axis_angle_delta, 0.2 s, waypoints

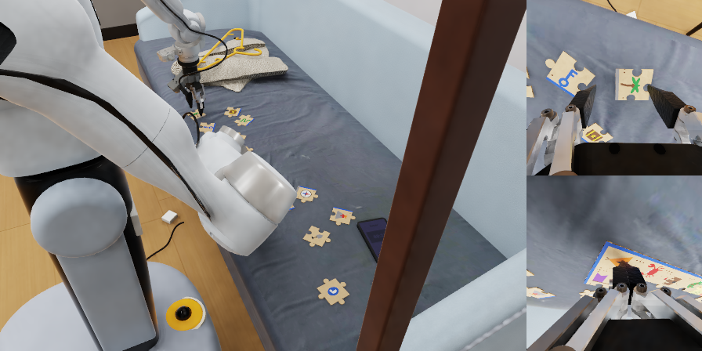R 397 84 11, 42 22 -88, -47 89 0, 0. L 376 598 32, 2 0 -100, -24 97 -1, 66. Camera 81 -682 823, 30 70 -64, 92 -40 -1

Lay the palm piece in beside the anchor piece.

right position: 0.0 0.0 0.0
left position: -0.3 0.8 -0.3; rotation: -0.01 0.79 0.61 0.7; gripper: 6.7
